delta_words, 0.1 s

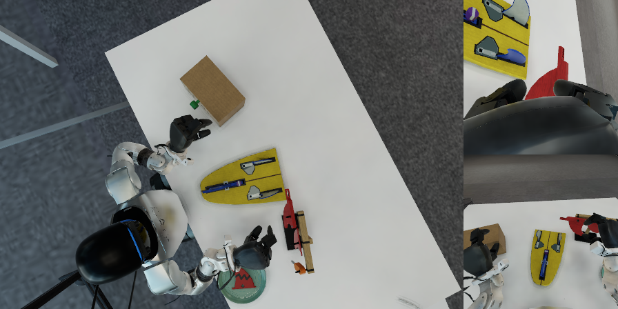R 103 861 -193, 42 58 70, 67 -72 19, 31, tips -24 62 122, -24 107 123, -53 48 55. L -75 865 124, 92 26 28, 16 -92 35, 50, tips 28 51 122, 31 117 119, 58 47 55. Camera 1049, 0 100 4, 100 0 0

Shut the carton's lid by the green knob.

done
